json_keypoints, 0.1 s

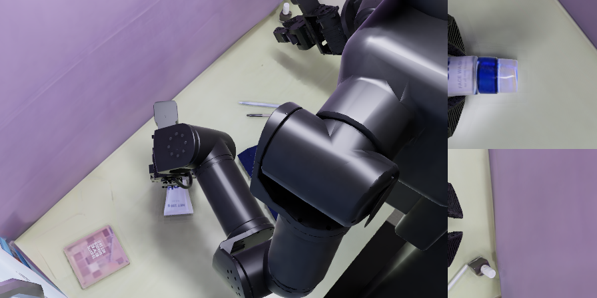R 376 -295 130, 66 -27 -71, -25 -96 14, 16. L 355 147 31, 20 -20 -96, -72 -70 0, 45. Camera -71 500 1220, 29 -36 -89, -78 -62 0
{"right": {"points": [297.0, -262.7, 214.4, 380.2, -278.0, 127.3, 371.1, -312.6, 132.2]}, "left": {"points": [331.3, 171.0, 146.1, 332.1, 124.0, 31.1, 378.3, 169.1, 31.1]}}

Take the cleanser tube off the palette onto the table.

{"right": {"points": [297.2, -262.6, 214.2, 380.4, -278.0, 127.2, 371.3, -312.8, 132.2]}, "left": {"points": [330.9, 171.0, 136.9, 325.2, 116.4, 22.1, 385.7, 175.6, 22.2]}}
